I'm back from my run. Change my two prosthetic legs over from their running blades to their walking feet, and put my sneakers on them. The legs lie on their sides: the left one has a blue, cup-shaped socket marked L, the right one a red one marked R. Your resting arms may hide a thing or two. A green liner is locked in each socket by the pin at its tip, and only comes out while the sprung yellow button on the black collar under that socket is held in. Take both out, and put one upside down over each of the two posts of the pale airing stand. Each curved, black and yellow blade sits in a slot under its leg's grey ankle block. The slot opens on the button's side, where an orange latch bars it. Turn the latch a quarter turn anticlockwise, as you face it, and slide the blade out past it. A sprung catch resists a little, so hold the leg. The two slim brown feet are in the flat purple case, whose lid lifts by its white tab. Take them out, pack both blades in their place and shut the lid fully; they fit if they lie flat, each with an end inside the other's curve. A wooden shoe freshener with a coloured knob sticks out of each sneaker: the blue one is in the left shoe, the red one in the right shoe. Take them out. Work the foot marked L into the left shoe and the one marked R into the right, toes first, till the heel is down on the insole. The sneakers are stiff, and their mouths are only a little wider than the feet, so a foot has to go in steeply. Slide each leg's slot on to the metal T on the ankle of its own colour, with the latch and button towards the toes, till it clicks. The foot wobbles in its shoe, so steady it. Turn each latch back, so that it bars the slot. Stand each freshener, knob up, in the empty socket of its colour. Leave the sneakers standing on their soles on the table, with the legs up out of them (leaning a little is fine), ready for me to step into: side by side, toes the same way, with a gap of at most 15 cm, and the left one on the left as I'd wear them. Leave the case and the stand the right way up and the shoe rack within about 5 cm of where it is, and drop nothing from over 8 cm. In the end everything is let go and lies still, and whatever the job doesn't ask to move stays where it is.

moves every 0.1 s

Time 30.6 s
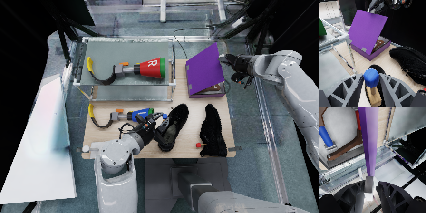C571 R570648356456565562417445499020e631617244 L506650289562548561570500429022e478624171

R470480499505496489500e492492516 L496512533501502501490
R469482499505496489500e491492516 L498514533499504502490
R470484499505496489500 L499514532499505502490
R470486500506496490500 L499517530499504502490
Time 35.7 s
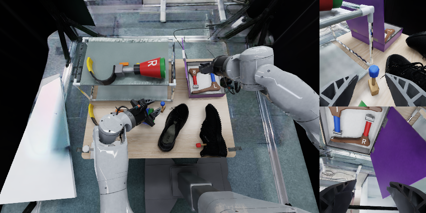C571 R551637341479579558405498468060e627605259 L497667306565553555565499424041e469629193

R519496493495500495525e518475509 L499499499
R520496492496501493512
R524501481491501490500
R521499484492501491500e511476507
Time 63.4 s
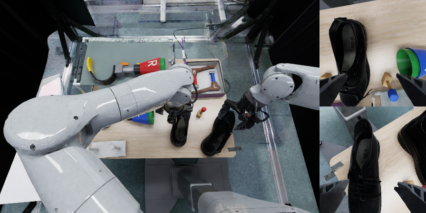C571 R576666281473590465419498559077e647571260 L513663291499600491401500517077e450569259

R506500493
R504499494500499499500
R504499495501498499500
R504500495
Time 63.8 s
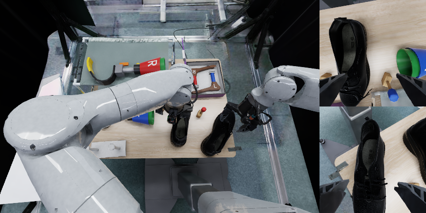C571 R578666279475590465418499557077e649570258 L513663291499600491401500517077e450569259

R504500495
R502500496500499500500
hold
hold
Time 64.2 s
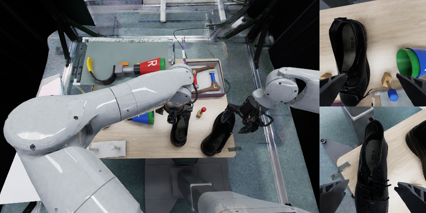C571 R579666278475590465417499556077e649570258 L513663291499600491401500517077e450569259

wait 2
R497511495
R494521491
R496519490
R497515493
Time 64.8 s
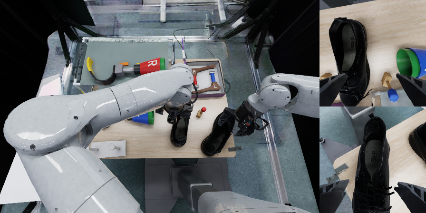C571 R577672275475590465417499556077e648573259 L513663291499600491401500517077e450569259

R496515495
R496515493
R498510495
R499508497
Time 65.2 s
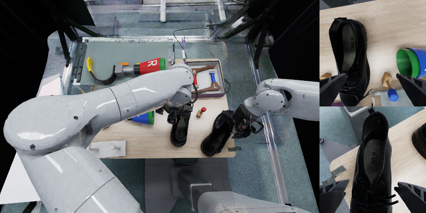C571 R576677274475590465417499556077e647575259 L513663291499600491401500517077e450569259

R498508498
R498508497
R498507497
R499507497
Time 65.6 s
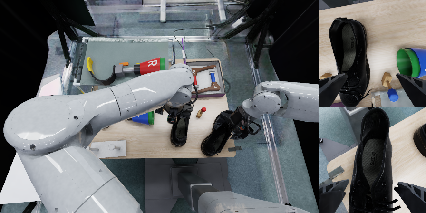C571 R575679273475590465417499556077e646576260 L513663291499600491401500517077e450569259

R499507497
R499506498
R499504499500501499460
R499502500500501499460
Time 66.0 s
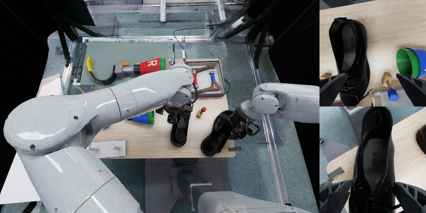C571 R575681272476590464417500556065e646577260 L513663291499600491401500517077e450569259

R498501500500501500460e502504498
R498501500500501500460e502504497
R499501500500501501460
hold
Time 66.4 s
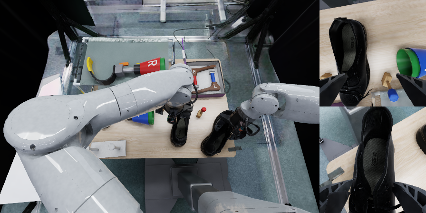C571 R575681272476590464417500556065e646578259 L513663291499600491401500517077e450569259

hold
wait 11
R499487502500497500490
R499472503500493500490
R498477507501487501490
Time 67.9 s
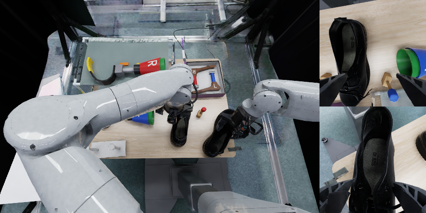C571 R576675272479590462413500550065e646576260 L513663291499600491401500517077e450569259

R499490509502483501490
R500497507501482499490
R500497507500483499490
R500499508500483500490e486504509
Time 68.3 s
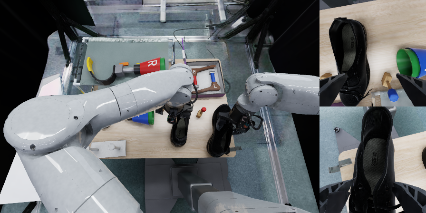C571 R576673274489590458403500525065e641575264 L513663291499600491401500517077e450569259

R501502508501483500490e487505508
R498506504500490500490
R498509501
R500509500
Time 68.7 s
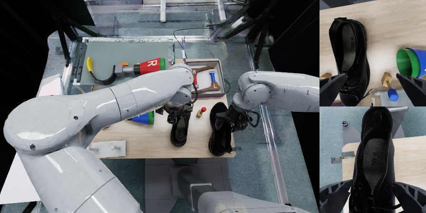C571 R576676276495591458401500514065e637577266 L513663291499600491401500517077e450569259

R500507499
R499504499
R499505500
R499506500
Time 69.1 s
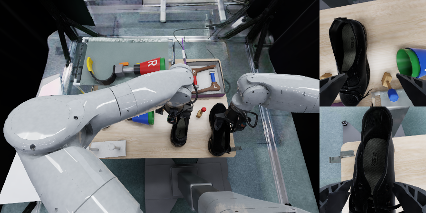C571 R576678276495590458401500514065e636578266 L513663291499600491401500517077e450569259

R500506499
R500505499
R499502500500500500514
R499500500500500500514
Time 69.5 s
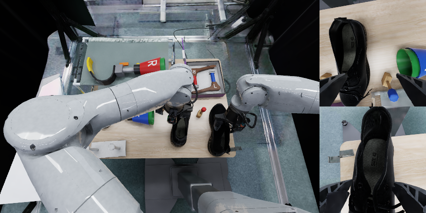C571 R576680276495590458401501514071e636579267 L513663291499600491401500517077e450569259

R499500500500500500511
hold
hold
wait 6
R501480510
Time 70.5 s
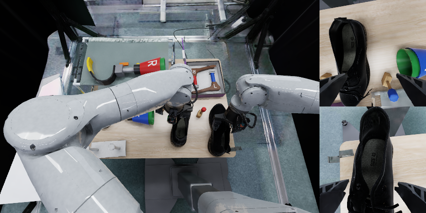C571 R576679276495590457401501514077e636578267 L513663291499600491401500517077e450569259

R502460519
R502466533506498499500
R502481537510497498500
R501489531508497498500
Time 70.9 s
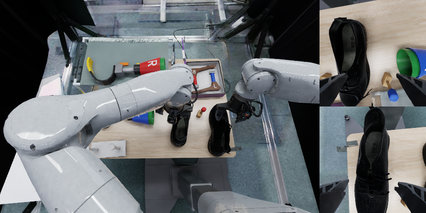C571 R577668287497593464401502512077e635572268 L513663291499600491401500517077e450569259

R500497533509497497500
R501505536512497496500
R500506531511497496500
R500507530510497496460e486497507
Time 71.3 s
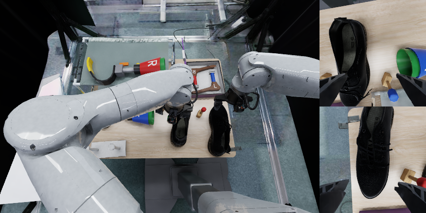C571 R577670301504598478400506508070e631572271 L513663291499600491401500517077e450569259

R499508533511496496460
R501507531510497496469
R501507531510497496488
R502509533511497495500
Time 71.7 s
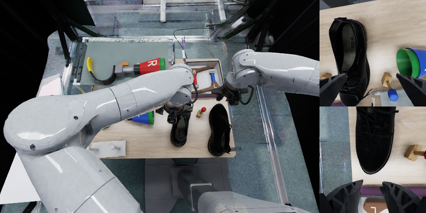C571 R578673315511599495401511504032e625572273 L513663291499600491401500517077e450569259

R500508529510497496500
R500508529510497496500
R501509532511497495500
R501508529510497496500e489512502
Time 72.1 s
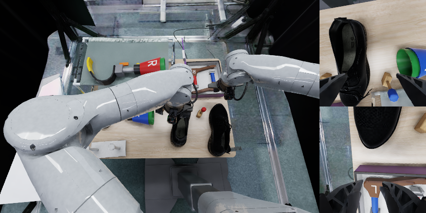C571 R578676328517598511401517502032e619574275 L513663291499600491401500517077e450569259

R501508529510497496500e489513501
R500509529510497497500
R499508526509497497500
R501506515505498497500
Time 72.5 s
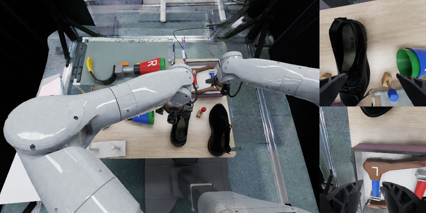C571 R578679340520595525402521500032e614578275 L513663291499600491401500517077e450569259

R501505512504499498500
R501504515505498498500
R501504514505498497500
R501503511504499498500
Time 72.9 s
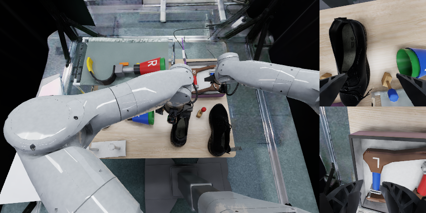C571 R578680345522592532403524500032e611580275 L513663291499600491401500517077e450569259

R501503508503499499500
R502503507
R501503506502499499500
R501502507502499498500
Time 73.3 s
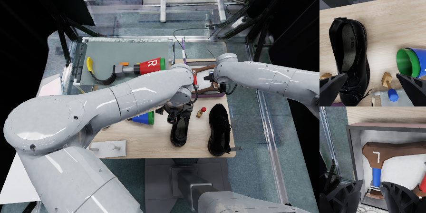C571 R578681348523591535403525500032e609581275 L513663291499600491401500517077e450569259

R501502506502499498500
R500502506
R501502503
hold
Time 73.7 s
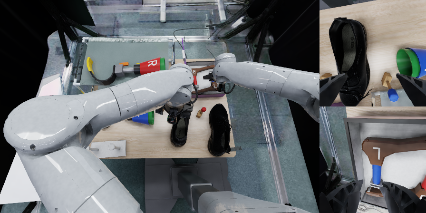C571 R578681350524590537403526500032e607582275 L513663291499600491401500517077e450569259

hold
hold
R501512501
R501523503500499500500
R502519500
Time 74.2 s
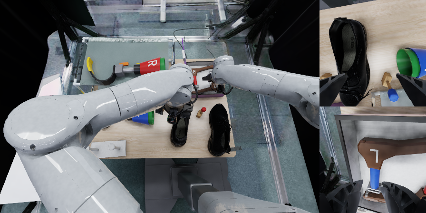C571 R578686351523590537403526499032e605585275 L513663291499600491401500517077e450569259

R503516500
R501515503499499500500
R501516501
R502512501
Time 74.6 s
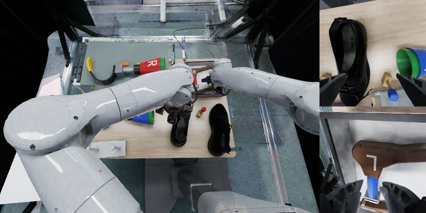C571 R578692352523590537403525498032e601589274 L513663291499600491401500517077e450569259

R502510501
R502508502
R502507502
R502506502
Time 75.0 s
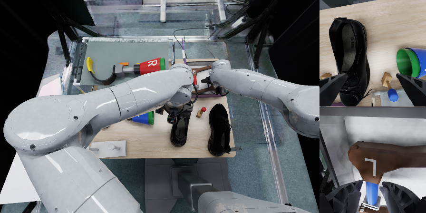C571 R579695353523590536403525498032e598592273 L513663291499600491401500517077e450569259

R502506502
R502506502
R501504501
R501502500500499499468
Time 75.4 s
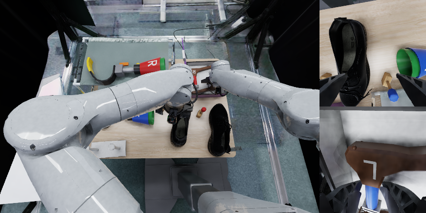C571 R579697354523590537403526497027e596594272 L513663291499600491401500517077e450569259

R500501500500499499468
R500500499500500500479
R500500499500500500479
R501501499500500500479
